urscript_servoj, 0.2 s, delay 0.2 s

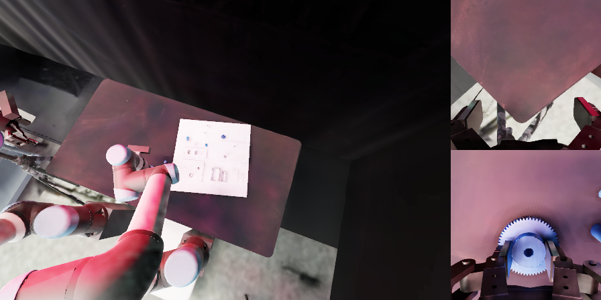R joints -149 -81 132 -141 -90 19, 288 79 32, 0 1 -100, 21 -98 -1, 31. L joints -169 -117 116 -90 -90 53, 271 440 298, 0 0 -100, -67 -75 0, 85. Camera 216 -334 976, 29 9 -95, 30 -96 0
servoj([-2.6031, -1.4134, 2.2963, -2.4551, -1.5669, 0.3286]) # right
rq_move(163) # right
servoj([-2.9489, -2.0379, 2.0301, -1.5664, -1.5692, 0.9222]) # left
rq_move(0) # left

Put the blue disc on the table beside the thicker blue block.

servoj([-2.6051, -1.4372, 2.2873, -2.4213, -1.5668, 0.3265]) # right
rq_move(127) # right
